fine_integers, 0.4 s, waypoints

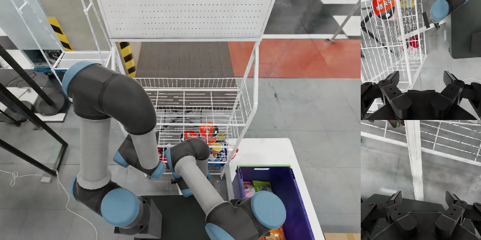R 321 54 255, 7 -6 -100, 23 -97 8, 85. L 356 247 801, 16 4 -99, -98 10 -16, 85. Camera -112 37 1817, 54 2 -84, 1 -100 -1
32078,5415,25528,30478,3611,902,8495,35577,24713,80080,-20127,22122,-1243,8495

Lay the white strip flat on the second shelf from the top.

35252,7150,17817,30859,4934,269,8494,37811,22876,77562,-18733,22743,-1060,8496
